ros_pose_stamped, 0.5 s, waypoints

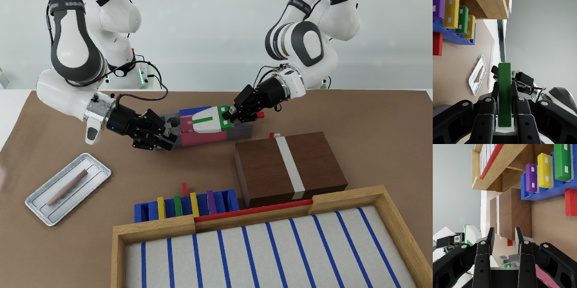R 565 -132 218, 23 89 -39, 5 -42 -91, 35. L 515 22 260, 48 -86 -18, 10 -15 98, 17. Camera 1060 -13 860, -60 1 -80, 1 100 0
right_pose: {position: {x: 0.5651, y: -0.1321, z: 0.2175}, orientation: {x: -0.834, y: 0.043, z: -0.112, w: 0.539}}
right_gripper: {position: 0.0347}
left_pose: {position: {x: 0.5152, y: 0.0222, z: 0.2599}, orientation: {x: 0.743, y: 0.198, z: 0.158, w: 0.619}}
left_gripper: {position: 0.0168}

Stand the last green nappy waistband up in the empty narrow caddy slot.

right_pose: {position: {x: 0.5967, y: -0.1450, z: 0.1910}, orientation: {x: -0.962, y: -0.042, z: -0.169, w: 0.212}}
right_gripper: {position: 0.0342}
left_pose: {position: {x: 0.4632, y: 0.0309, z: 0.3622}, orientation: {x: 0.889, y: 0.217, z: 0.091, w: 0.392}}
left_gripper: {position: 0.0001}
